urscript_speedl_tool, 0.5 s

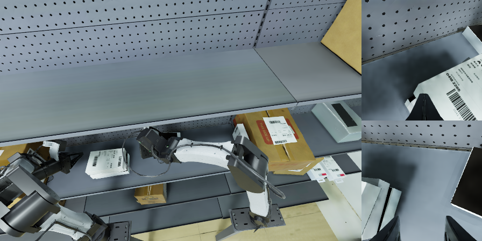R -174 676 391, -53 68 51, 84 33 43, 39. L -464 674 353, 49 47 73, 87 -28 -40, 0. Camera 807, -2 78 62, 100 2 0

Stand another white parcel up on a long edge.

speedl(in_tool([-0.004, -0.069, 0.049, 0.17, 0.02, 0.02]), a=5) # right
rq_move(150) # right
speedl(in_tool([0.000, 0.000, 0.000, 0.00, 0.00, 0.00]), a=5) # left
rq_move(255) # left
